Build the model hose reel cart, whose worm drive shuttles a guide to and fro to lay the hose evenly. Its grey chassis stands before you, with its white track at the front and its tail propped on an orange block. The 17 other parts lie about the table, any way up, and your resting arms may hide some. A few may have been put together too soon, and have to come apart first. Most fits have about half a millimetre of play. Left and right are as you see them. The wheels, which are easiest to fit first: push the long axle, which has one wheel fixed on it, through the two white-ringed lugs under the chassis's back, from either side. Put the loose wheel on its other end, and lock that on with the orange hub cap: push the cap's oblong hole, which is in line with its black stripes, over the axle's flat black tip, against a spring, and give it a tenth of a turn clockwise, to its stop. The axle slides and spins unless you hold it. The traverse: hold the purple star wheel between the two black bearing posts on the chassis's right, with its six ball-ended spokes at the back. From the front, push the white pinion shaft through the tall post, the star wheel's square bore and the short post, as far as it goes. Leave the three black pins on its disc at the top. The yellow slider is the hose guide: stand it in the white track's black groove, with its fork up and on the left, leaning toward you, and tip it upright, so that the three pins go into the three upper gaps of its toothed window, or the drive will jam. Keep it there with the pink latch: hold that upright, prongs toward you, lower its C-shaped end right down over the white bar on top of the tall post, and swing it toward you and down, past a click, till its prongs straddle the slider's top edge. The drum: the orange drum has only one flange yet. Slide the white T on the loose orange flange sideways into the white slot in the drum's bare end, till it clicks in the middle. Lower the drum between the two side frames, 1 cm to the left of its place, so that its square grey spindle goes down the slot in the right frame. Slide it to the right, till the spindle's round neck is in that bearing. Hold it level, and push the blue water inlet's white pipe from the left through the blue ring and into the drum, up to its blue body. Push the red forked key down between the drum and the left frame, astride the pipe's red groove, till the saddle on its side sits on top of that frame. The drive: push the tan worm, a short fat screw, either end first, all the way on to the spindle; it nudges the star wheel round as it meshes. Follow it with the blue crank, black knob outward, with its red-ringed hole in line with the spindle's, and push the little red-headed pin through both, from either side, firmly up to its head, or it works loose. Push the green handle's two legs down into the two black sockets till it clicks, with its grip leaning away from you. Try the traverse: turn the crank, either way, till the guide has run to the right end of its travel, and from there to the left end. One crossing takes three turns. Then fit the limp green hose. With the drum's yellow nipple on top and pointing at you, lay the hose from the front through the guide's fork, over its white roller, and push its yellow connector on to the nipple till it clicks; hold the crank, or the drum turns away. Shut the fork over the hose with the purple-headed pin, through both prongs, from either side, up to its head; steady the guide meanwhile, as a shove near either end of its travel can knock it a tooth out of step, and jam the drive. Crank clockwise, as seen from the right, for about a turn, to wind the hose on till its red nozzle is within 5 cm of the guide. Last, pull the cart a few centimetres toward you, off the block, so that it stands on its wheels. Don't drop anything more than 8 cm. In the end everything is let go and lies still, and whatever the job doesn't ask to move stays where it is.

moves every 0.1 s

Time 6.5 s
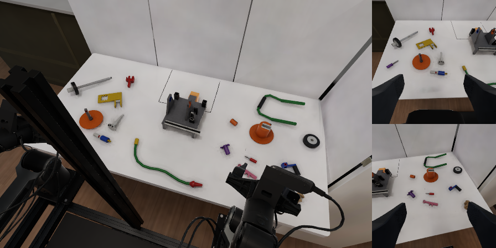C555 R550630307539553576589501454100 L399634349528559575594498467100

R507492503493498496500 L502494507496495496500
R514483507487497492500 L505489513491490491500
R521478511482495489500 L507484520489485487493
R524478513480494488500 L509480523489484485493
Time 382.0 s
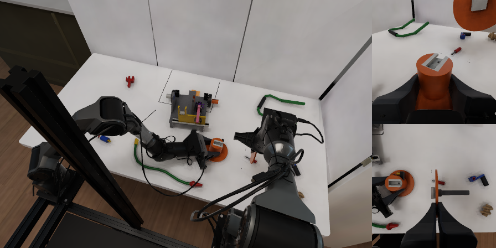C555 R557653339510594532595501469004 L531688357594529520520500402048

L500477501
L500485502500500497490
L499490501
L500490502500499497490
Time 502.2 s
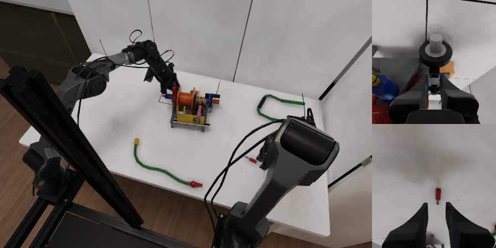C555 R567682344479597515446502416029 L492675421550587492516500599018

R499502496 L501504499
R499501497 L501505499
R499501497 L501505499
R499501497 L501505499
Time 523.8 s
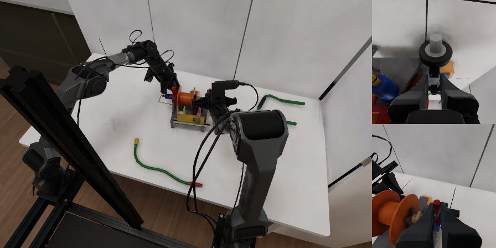C555 R524656403490535593599505509010 L492675421550586492516499599018

R499524493495500500490 L500504500
R499523492494500500490 L501505499
R499523491493500500490 L501505499
R500523491493500500490 L500505499
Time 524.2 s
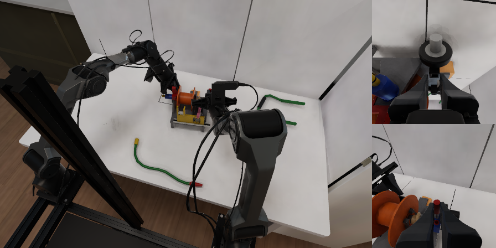C555 R524656404490534594599505509010 L492675421550586492516499599018

R500523491493500500490 L500505499
R500523491493500500490 L500504500
R500522492493500499490 L501505499
R500521492493500499490 L500505499
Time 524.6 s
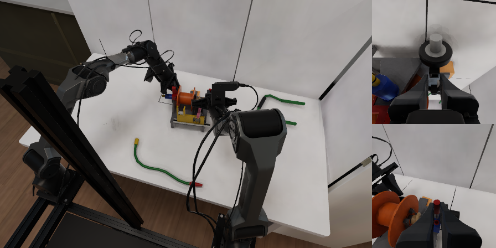C555 R524656403490533594599506509010 L492675421550586492516499599018

R500500500500500500490 L500505499
L500505499
R500503499 L501505499
R500503499 L500505500
R502496498495500499490 L500505499
R503490496491500499490 L500505499
R503493497492500499490 L500505499
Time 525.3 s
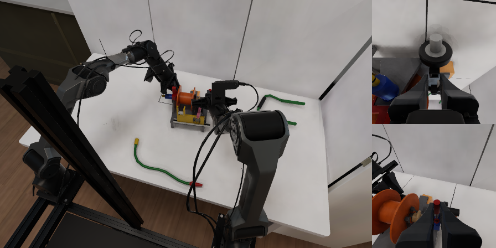C555 R524656402490539592599506509010 L492675421550586492516499599018

R502497498495500499490 L501504499
R502495502 L501505499
R502492503 L500504500
R502491503 L500504499
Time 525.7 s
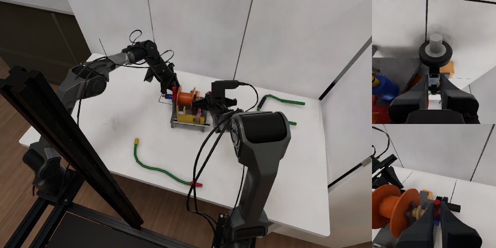C555 R523658401489543590599506509010 L492675421550586492516499599018

R502491503 L500504499
R502491503 L500505499
R502491503 L500504499
R502491503 L500504499
R502492503 L500504499
R502492503 L500505499
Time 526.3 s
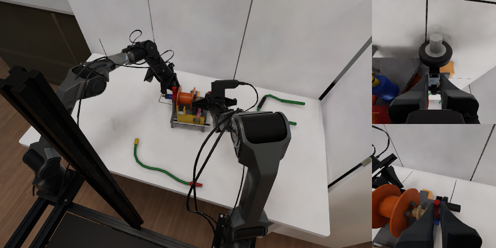C555 R523658402489543590599505509010 L492675421550586492516499599018

R502493503 L500505499
R502493502 L500504499
R502494502 L500504500
R501496502 L500504499
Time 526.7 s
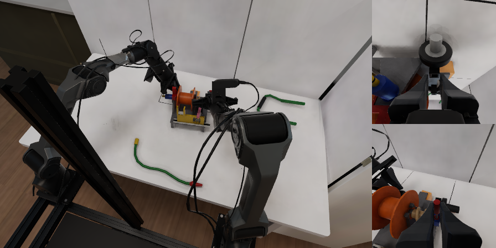C555 R524656402490542590599505509010 L492675421550586492516499599018

R499498502 L500504499
R499498501 L500504499
R499498501 L500504499
L500504499
L500504500
L500505499
L500504499
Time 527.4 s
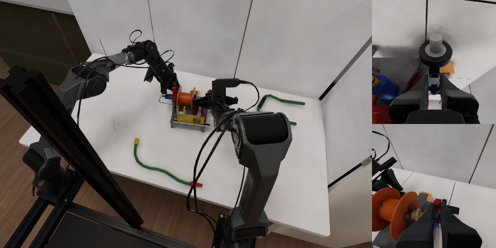C555 R524656402490541590599505509010 L492675421550586492516499599018

L500504499
L500504499
R498502500 L500505500
R498503499 L501504499
R497504499 L500504499
R497506498 L500504499
R497508497 L500504500
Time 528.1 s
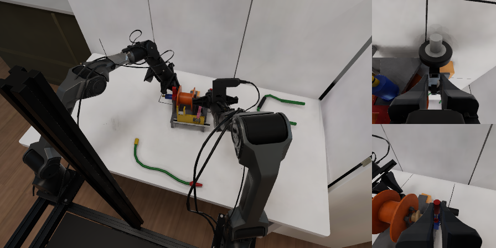C555 R524655403491540591600506508010 L492675421550586492516499599018

R497511497 L500504500
R497512496 L500504499
R498513495 L500504499
R498512495 L500504499
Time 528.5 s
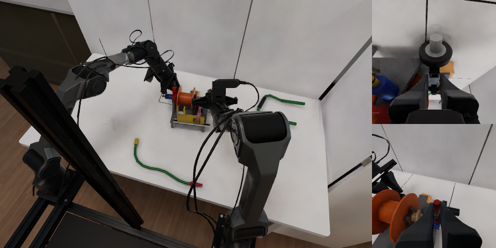C555 R524656403491539592600506508010 L492675421550586492516499599018

R498510496 L500504499
R498510496 L500504499
R498510496 L500505499
R498510496 L500505499
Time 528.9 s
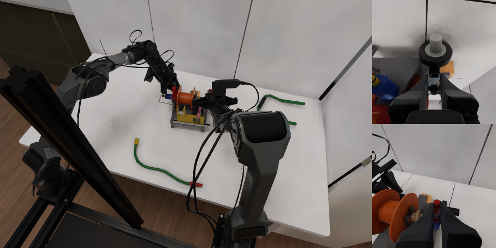C555 R524656403491539592600506508010 L492675421550586492516499599018

R498509496 L500504500
R498508496 L500504500
R498508496 L500504499
R499508497 L500504499
